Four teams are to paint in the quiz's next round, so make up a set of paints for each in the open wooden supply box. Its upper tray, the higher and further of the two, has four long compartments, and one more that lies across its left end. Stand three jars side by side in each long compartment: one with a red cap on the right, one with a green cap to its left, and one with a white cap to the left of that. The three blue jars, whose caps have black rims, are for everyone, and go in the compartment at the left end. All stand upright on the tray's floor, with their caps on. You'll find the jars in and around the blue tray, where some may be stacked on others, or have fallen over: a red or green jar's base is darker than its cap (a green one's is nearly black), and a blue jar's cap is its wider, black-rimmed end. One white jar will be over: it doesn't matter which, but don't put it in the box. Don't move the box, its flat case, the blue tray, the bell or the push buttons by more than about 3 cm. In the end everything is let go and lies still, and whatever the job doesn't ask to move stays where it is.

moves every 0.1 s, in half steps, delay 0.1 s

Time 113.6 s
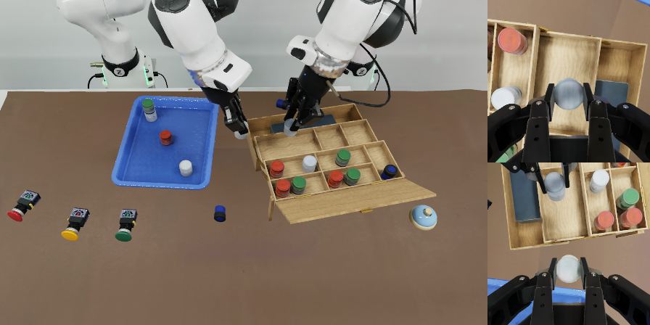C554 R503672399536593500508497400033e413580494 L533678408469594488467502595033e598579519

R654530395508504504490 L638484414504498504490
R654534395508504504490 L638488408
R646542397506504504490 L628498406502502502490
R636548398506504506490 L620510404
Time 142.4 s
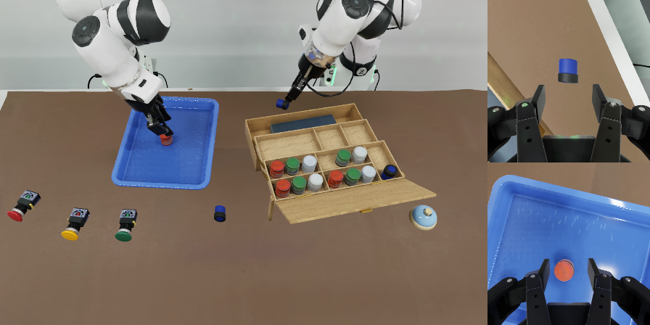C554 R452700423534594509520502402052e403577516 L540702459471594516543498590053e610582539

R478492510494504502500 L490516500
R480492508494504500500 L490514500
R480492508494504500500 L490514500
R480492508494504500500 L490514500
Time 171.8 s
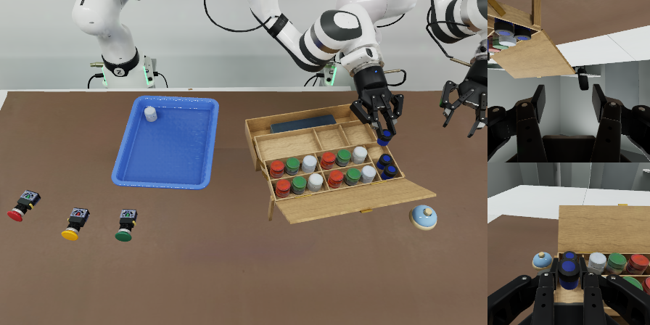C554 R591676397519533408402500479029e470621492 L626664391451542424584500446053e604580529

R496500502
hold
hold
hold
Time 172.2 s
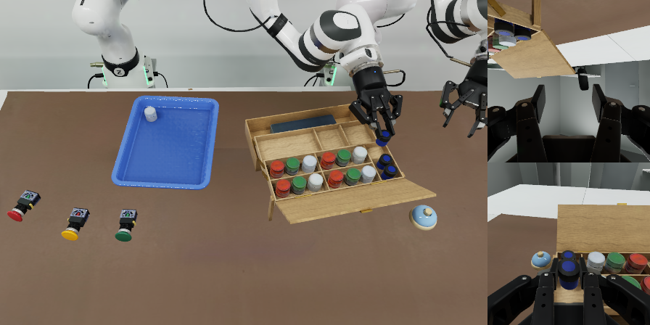C554 R590676396519534408402499480029e470621492 L626664391451542424584500446053e604580529

hold
hold
hold
hold
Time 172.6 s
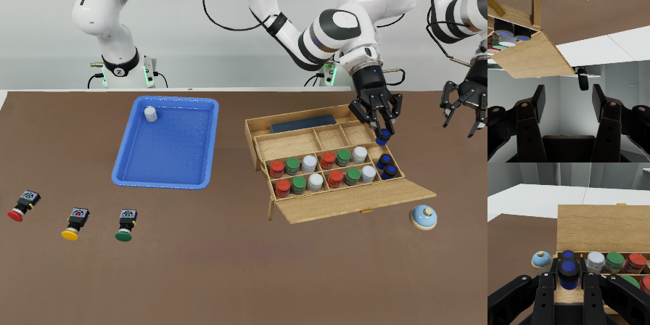C554 R590676397519534408402499479029e469620492 L626664390451542424584500446053e604580529

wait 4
R502520500
R502542500
R502558500
R502568498
R506560496
R508548496
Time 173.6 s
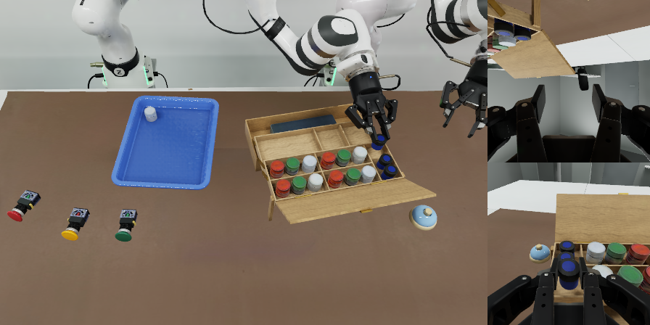C554 R589683397519535408402499479029e470621492 L626664390451542424584500446053e604580529

R510530494
R510514494
R510506494
R510504494
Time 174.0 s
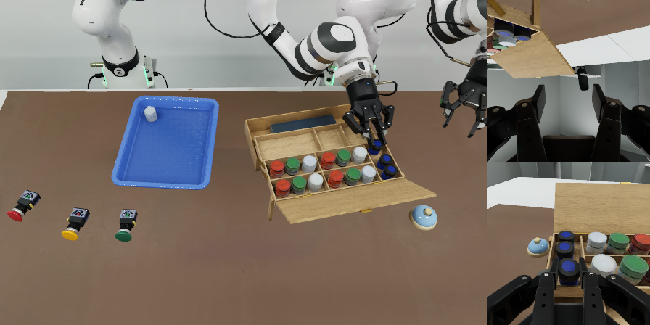C554 R589687398519536409402499479029e471623492 L626664390451542424584500446053e604580529

R510504494
R510504494
R510504494
R510502494
R510500494
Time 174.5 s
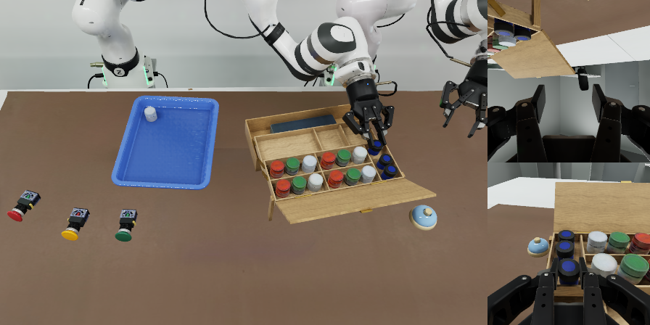C554 R589688398519535409402499479029e471623492 L626664390451542424584500446053e604580529

R508498494
R506498496
hold
hold
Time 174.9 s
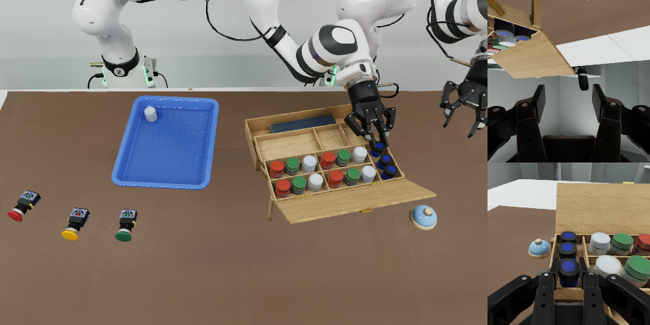C554 R590688397520534408402500479029e472625492 L626664390451542424584500446053e604580529

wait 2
R496500502
R496500502
R498500502
R498500504
R498500504
R498500504
R496500502
R496500502
R496500500
R496500502
R496500502502502500514
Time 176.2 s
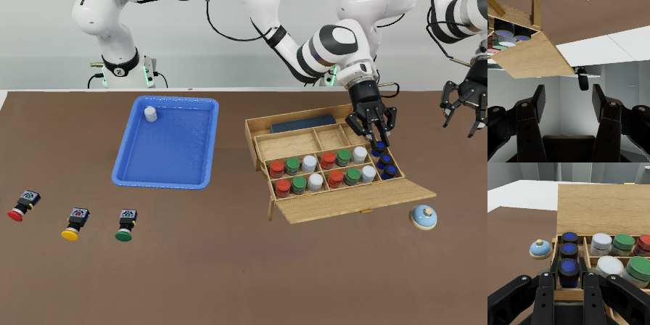C554 R591688397520534408402500479029e472625492 L626664390451542424584500446053e604580529

R496500502502502500512
R496500502502502500512
R496500502
R496500502
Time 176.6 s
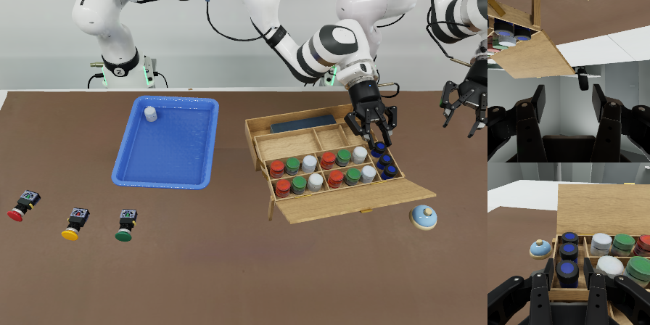C554 R591688397520534408402500479042e472625492 L626664390451542424584500446053e604580529

R496500502
hold
hold
hold
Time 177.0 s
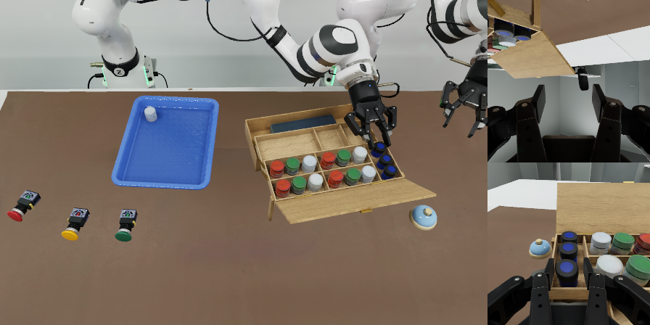C554 R590688397519534408402500479041e472625492 L626664390451542424584500446053e604580529

hold
hold
R498480500
R498462500
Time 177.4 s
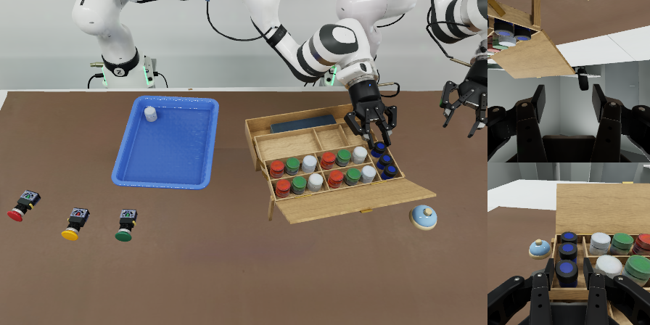C554 R590687397519534408402500480041e472625492 L626664390451542424584500446053e604580529

R484424510500500502512
R470394519500498502512
R435380541502498502511
R403376560
